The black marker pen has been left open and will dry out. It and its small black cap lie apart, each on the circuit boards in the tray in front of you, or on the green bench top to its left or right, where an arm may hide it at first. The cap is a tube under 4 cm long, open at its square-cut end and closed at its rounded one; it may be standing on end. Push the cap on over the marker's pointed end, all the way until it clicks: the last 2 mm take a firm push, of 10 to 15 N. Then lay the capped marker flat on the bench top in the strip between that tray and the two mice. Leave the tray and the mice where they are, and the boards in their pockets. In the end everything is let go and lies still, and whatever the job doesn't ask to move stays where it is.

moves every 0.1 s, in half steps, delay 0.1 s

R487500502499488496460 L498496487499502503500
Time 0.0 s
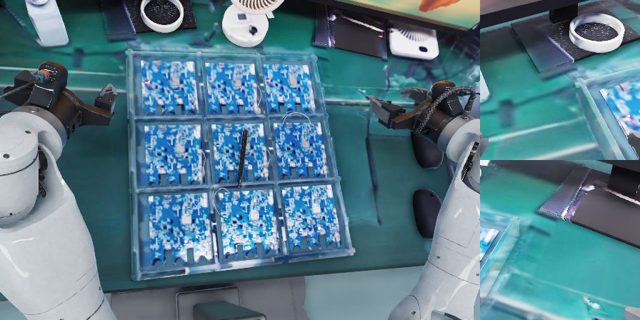C568 R614649344471560575593500536079e612640227 L466646331514558581598502482079e490641215

R473502503502476492460 L497494473498504504500
R457502504503460486461 L491490453497508507500
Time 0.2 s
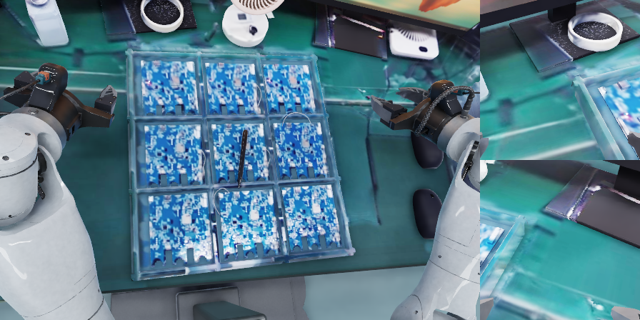C568 R612649344468560573591498541056e614639227 L466645330514558580598502481079e489640213

R446506505501450483480 L490486442497510509500
R440504504500444478491 L488484431495510511500e486492454
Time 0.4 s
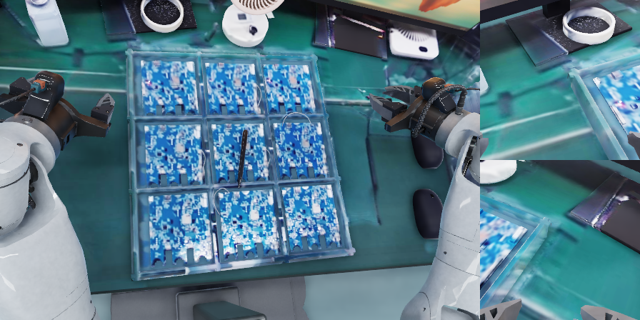C568 R607649344460561568583493555031e619638229 L465644325516559579597504477079e487640210

R433504501502440477500 L488482427495510511500e486490449
R432504499503436476500 L485482426496510512500
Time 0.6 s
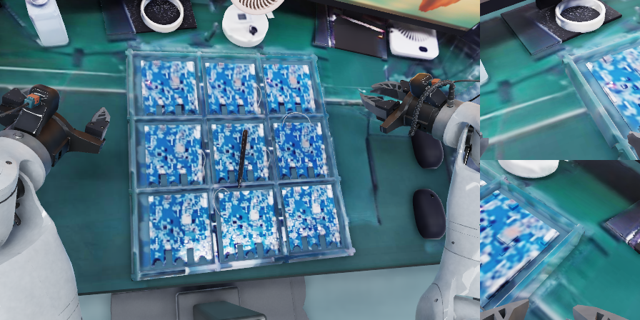C568 R600649344451564559569487571027e625635233 L465642318517561577596507473079e485639205

R433504496502436477500 L487482425496512512500
R435502492502438477500 L487484425496512512500
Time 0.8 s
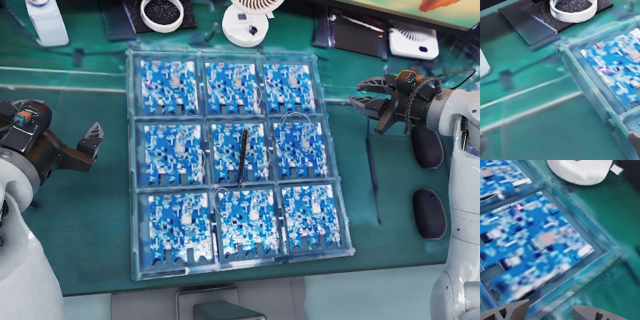C568 R593650343444568548550482585026e630632239 L463641311518563576594510469079e483637199

R436502490503438479500e552446569 L485484423494510513500e470466426
R435502485503438479500e547440572 L485484423493510512500e467458421
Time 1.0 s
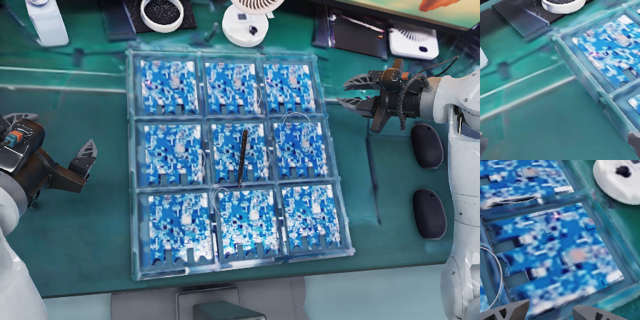C568 R586650342440572535528478593026e634628246 L463639303519564574593513465079e481635193

R443508482504438473500 L484486422494510513500
R436504480503436476500 L485484423494510513500
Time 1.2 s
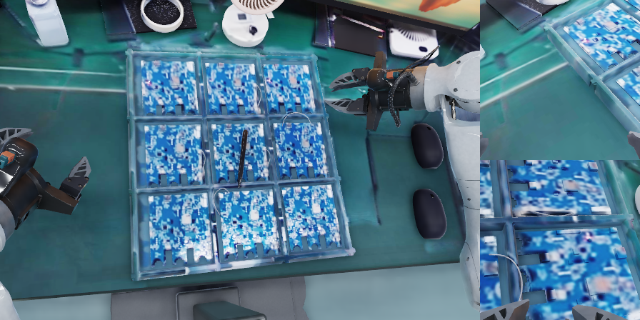C568 R580651340440577522505476597026e638623253 L462637296520566572590516460079e479631186

R436502480502436477500 L487482425493510512500e491454432
R434500476503438479500e492442579 L487482425493510512500e490446427
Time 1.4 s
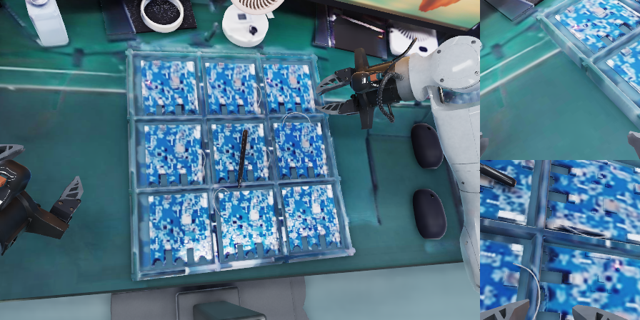C568 R574652337443582509480476595026e636619260 L461635288520568570588519456079e479628180

R434498472505438478500e500426579 L483486420493510514500
R445504467504438473500 L484486422494512513500
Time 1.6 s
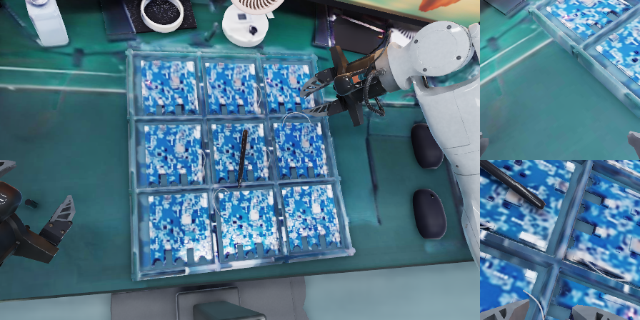C568 R566652334447585497458477588026e635614268 L460633281520570568585522452079e478623173

R444502465503436476500 L484484424495510511500e516450441
R439500461503436476500 L485482426495510511500e517442439
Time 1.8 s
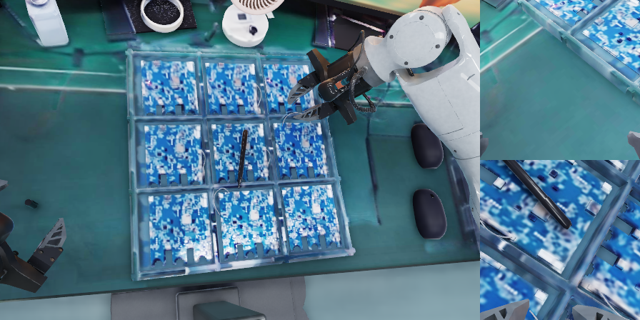C568 R562653331455588490442480579026e635608274 L459632275521572566582524449079e480620170

R440500460505436475500 L484486422492510513500
R446500461505440478500 L486486428493508512500
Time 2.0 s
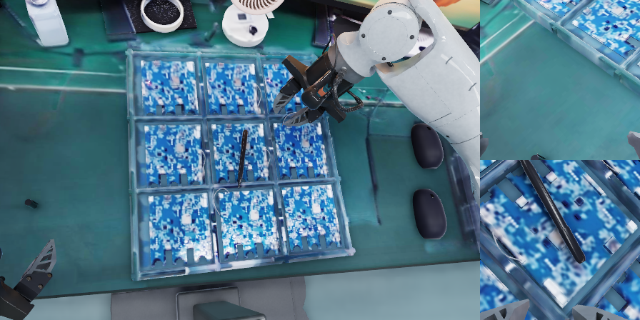C568 R554653326467592479421486559026e629599283 L458630266521574564578526444079e482614163

R452502464504448481500 L487486437495508511500e529450457
R462502468503456483500 L489488447497506509500e524442456
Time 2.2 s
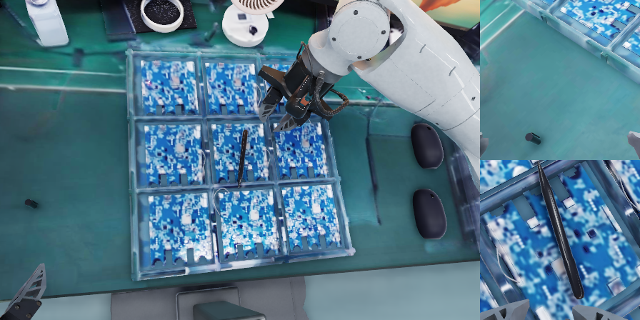C568 R549653321479594474409491541026e624592288 L457628259521576562575528441079e485610159

R465502468503462483500e446446531 L489494450496504508500
R476500478504472488500e457456521 L493494464496504505500
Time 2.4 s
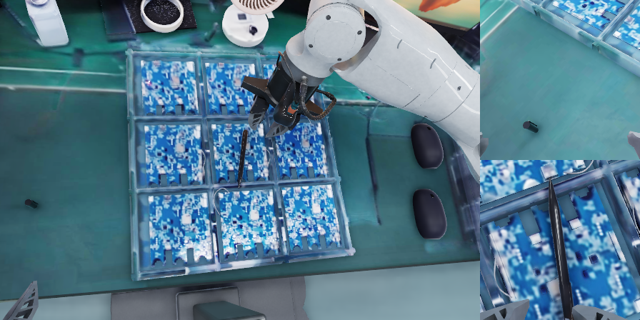C568 R545654318488595473404496528026e618587292 L456627254520577561573530438079e487605155

R484500487502480492500 L493496476e510454475
R494500494499490496500 L497498488e505458478
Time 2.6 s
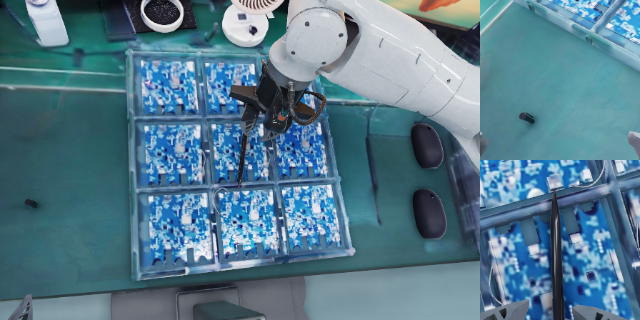C568 R542654316494596473402499519026e614584294 L455626251520577560571531437079e488603154

R496502498e493490504 L497504488
Re499490503
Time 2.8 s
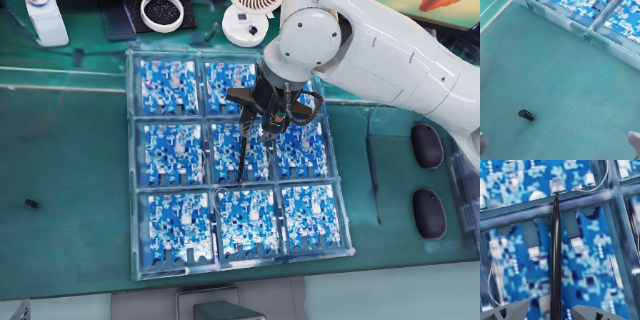C568 R542654315496596472401500516026e613583294 L455626250519578560571530437079e489599152

hold
hold
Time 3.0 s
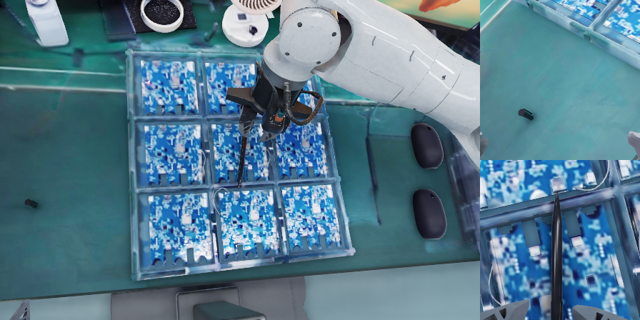C568 R542654316496596472401500516026e612582294 L455626250519578560571530437079e489599152

hold
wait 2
L496518505504490495460
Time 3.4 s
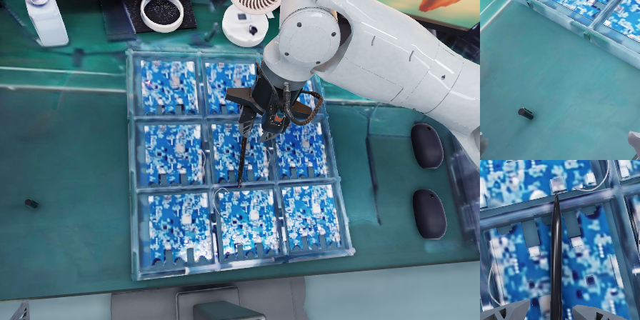C568 R542654315496596472401500516026e612582294 L455626250519578560572530437079e489599152

L493536512508482490460
L490558521515470478461e546498494
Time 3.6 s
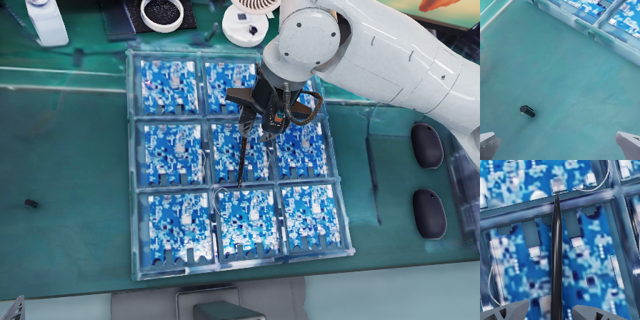C568 R542654315496596472401500516026e612582294 L454628250518577562575530441056e491600152

L487574528518460473480e554502498
L488592522518454469492
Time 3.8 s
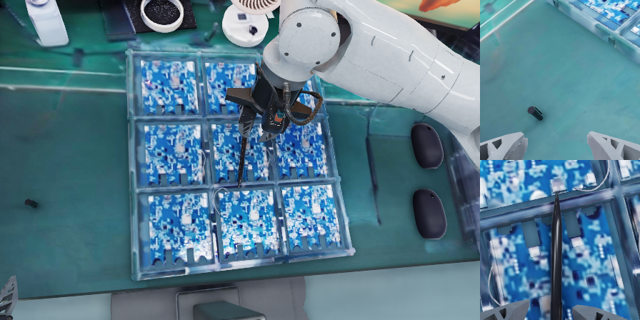C568 R542654315496596472401500516026e612582294 L452634253515571569583528453030e496601152

L490594528523452466500
L489588531522454469500
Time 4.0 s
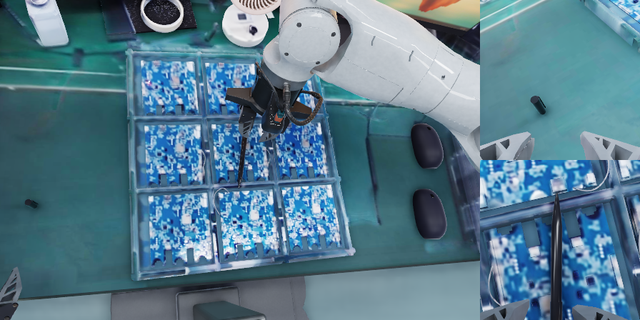C568 R542654315496596472401500516026e612582294 L450643255509565575593522470026e503604153

L491582530520458472500
L493566526518466476500
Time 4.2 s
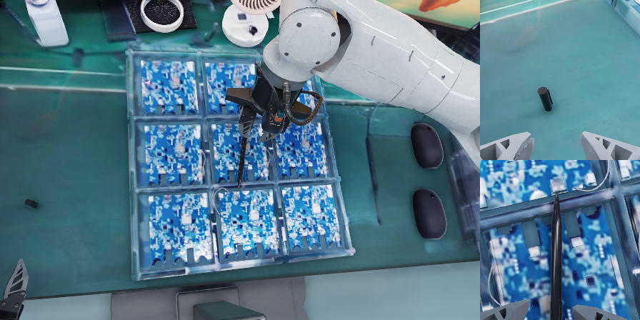C568 R542654315496596472401500516026e612582294 L448652257503559581598514487026e510609157

L494556523516470480500
L493540519512478485500
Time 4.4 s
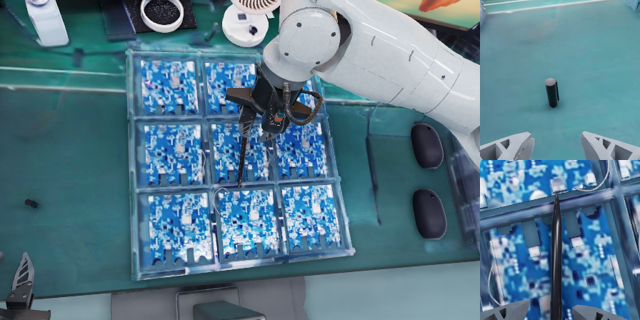C568 R542654315496596472401500516026e612582294 L447657259498555584600508497026e514612160

L497530514508486490500
L498514508504494495500
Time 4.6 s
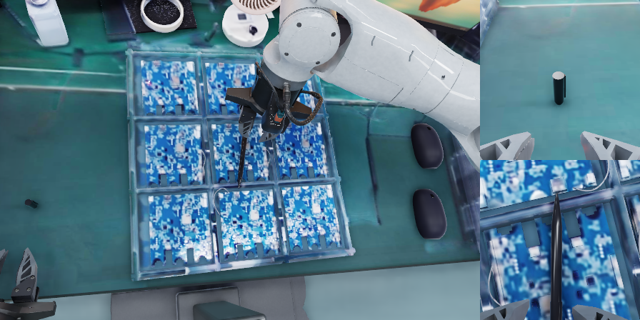C568 R542654315496596472401500516026e612582294 L446662261494552585600502506026e517615163

L502504506e498496497
L501500504e496494493
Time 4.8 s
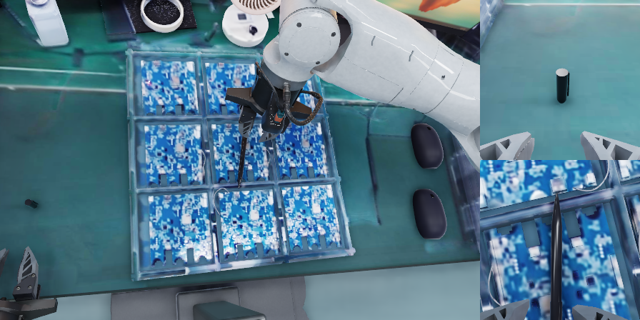C568 R542654315496596472401500516026e612582294 L446663261492550586600500509026e518615164

hold
hold
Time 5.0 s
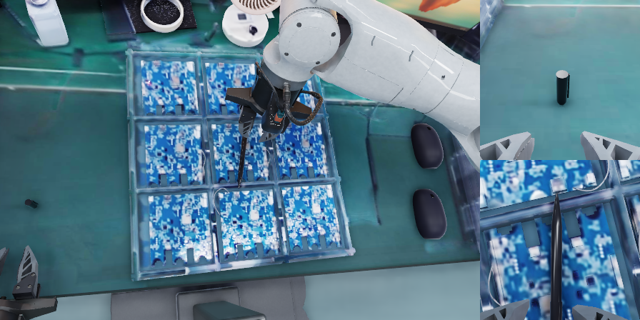C568 R542654315496596472401500516026e612582294 L446663261493550586600500509026e517615164

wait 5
R496518483500498500500 L498500530
R494536468500496500500 L496502560
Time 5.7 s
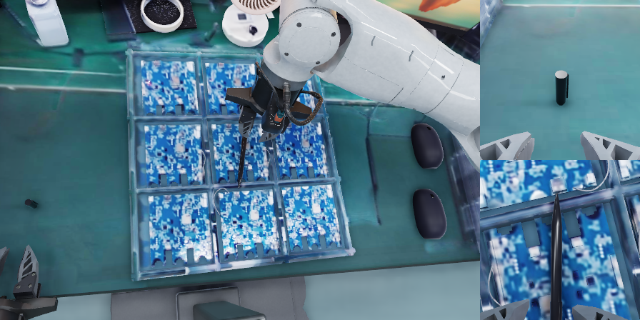C568 R542654315496596473401500516026e612582294 L446664262493551586600500509026e516616164

R495544460 L500498572
R499544469500498500500e499488503 L501508564
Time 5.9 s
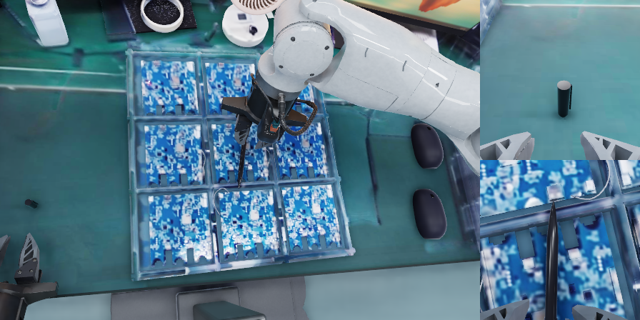C568 R540658312496596473401500514026e612583294 L445665268492551586600500509026e514619166

R501542480e496478505 L500518550
R509534492 L499522539
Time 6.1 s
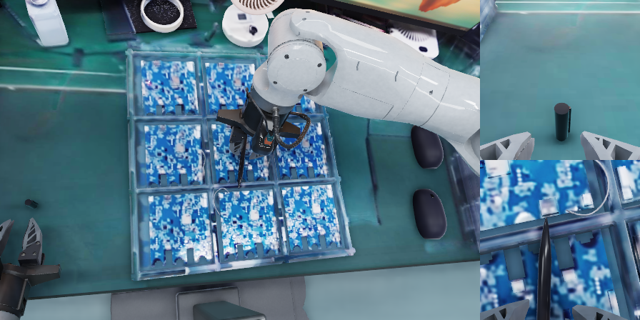C568 R540662309495596472401499514026e612583294 L445666274493551586600500509026e512622168

R502526492 L499518532
R501522490499498498500 L499514527
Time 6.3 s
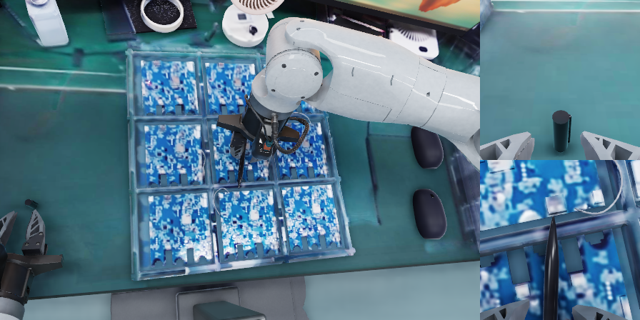C568 R540665308496596473401499513026e612582294 L445668277493551586600500508026e510624170

R502518492e491484504 L499510520
R499518496e489478505 L499510513
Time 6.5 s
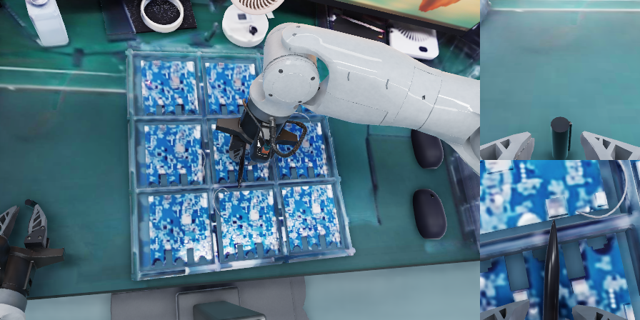C568 R540667307496596472401500513026e611582294 L445669280493551586600500508026e509625172

R505514504 L499510510
R503512501 L500510507
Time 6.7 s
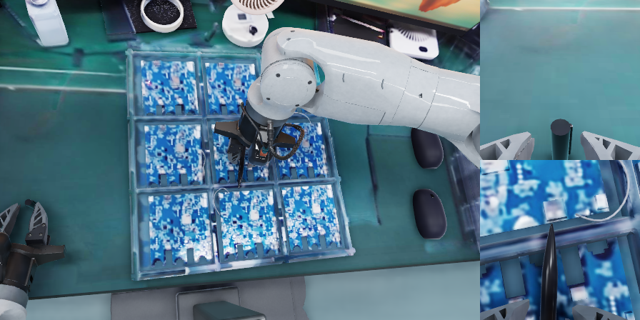C568 R540669307496596472401500513026e610580295 L445670281493551586600500508026e509626172

R502512499 L500510507
R502510499 L499506506
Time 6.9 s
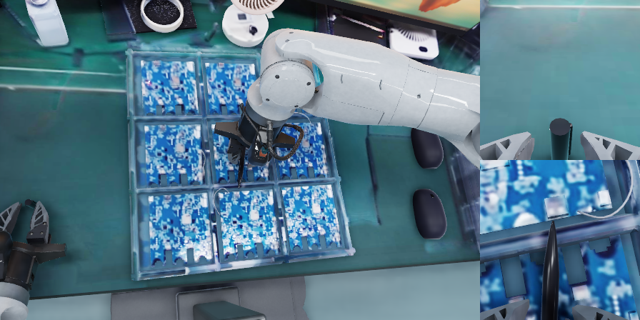C568 R540670307496596472401500513026e610580295 L445672281493551586600500508026e508626173

R502510499e495488503 L500506507
R501512497e492486503 L500508507
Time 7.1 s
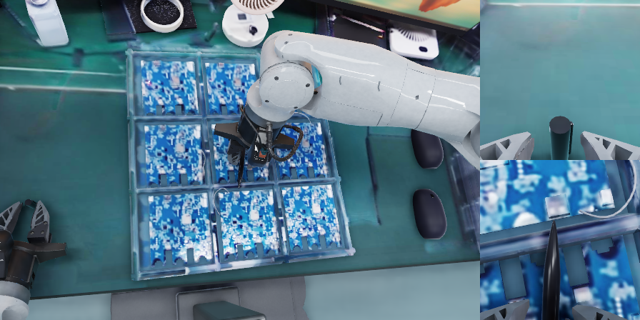C568 R540671307497596472401500513026e610581295 L445672282493551586600500508026e508626173

R503508501 L499506506
hold
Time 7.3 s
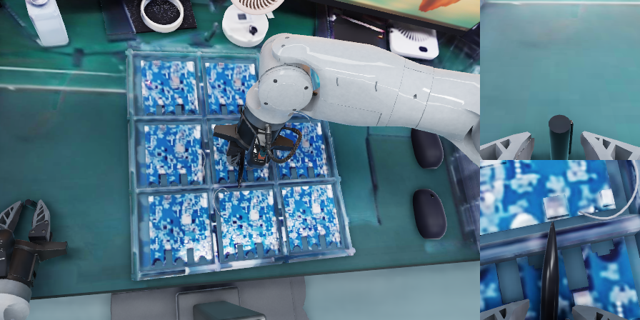C568 R540672306497596472401500513026e609579295 L445673282493551586600500508026e508627174

hold
hold
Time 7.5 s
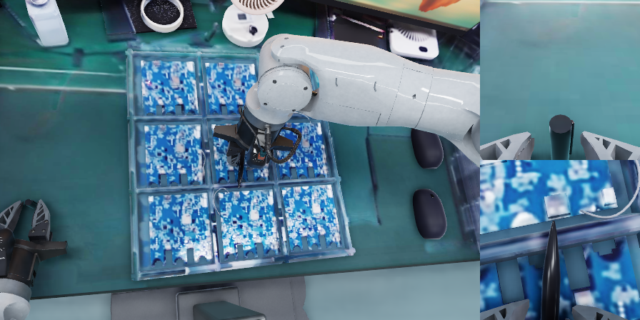C568 R540672306497596472401500513026e609579295 L445673282493551586600500508026e508627174

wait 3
R500502500500500500474 L500500500501500502474
R500504500500500500474 L500500500501500502474
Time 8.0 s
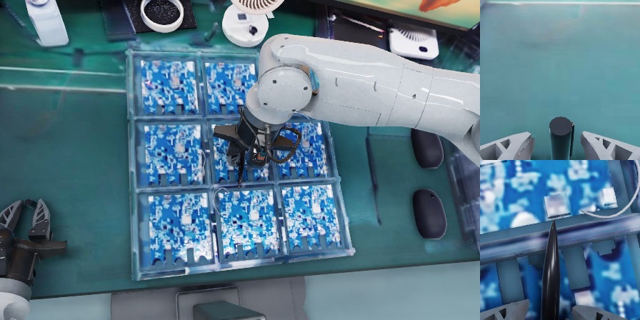C568 R540672306497596472401500513020e609579295 L445673283493550586600500508020e508627174

R502504499500500500487 L502502499500498500487
R502502499500500500492 L502500499499498498489
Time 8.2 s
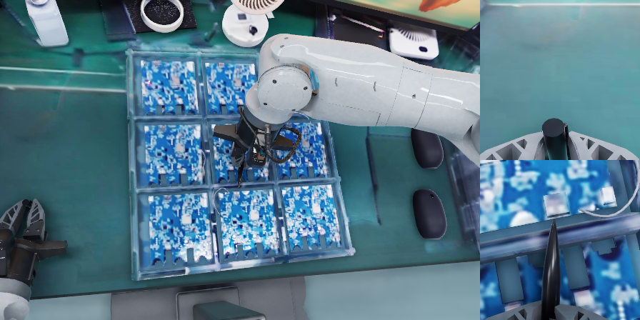C568 R540672307497596472401500513009e609579295 L444673283492550586600501508011e508627174

R502478499500500500492 L502476499499500498490
R502454499500500500492 L502452499500500500490
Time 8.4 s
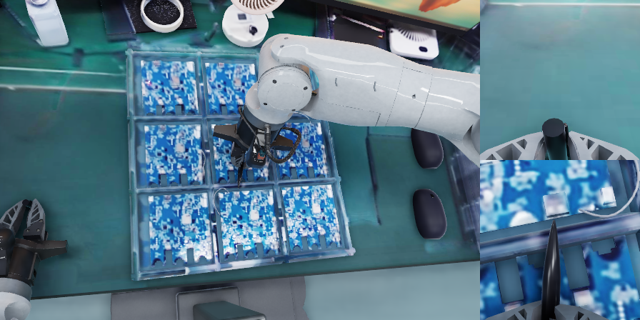C568 R540672307497596472401500513009e609579295 L445673283492550586600500509011e508627174

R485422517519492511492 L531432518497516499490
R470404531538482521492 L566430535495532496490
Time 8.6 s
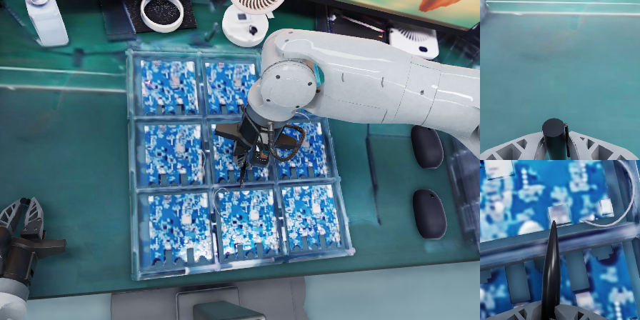C568 R540669306497596472401501512009e610577295 L445669283493551586600499509011e508626173

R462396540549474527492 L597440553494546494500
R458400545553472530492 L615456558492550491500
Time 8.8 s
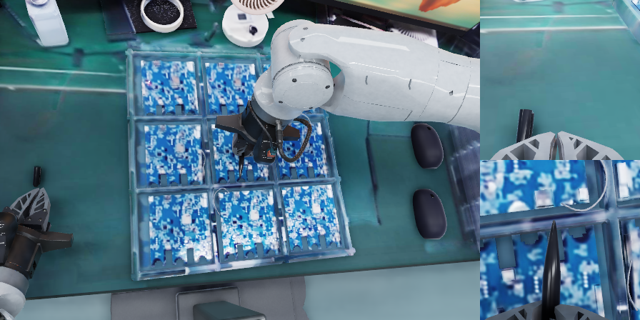C568 R536657310489599488401490503009e615570295 L454661287507554584600496494000e501626172

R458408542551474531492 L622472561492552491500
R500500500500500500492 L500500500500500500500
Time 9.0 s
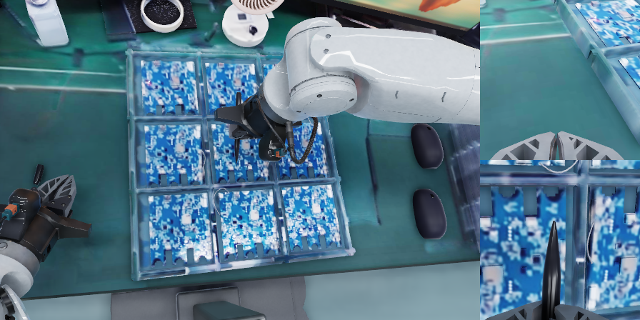C568 R533650314482598502402482493009e619566294 L463659291520556581598493481000e495627173

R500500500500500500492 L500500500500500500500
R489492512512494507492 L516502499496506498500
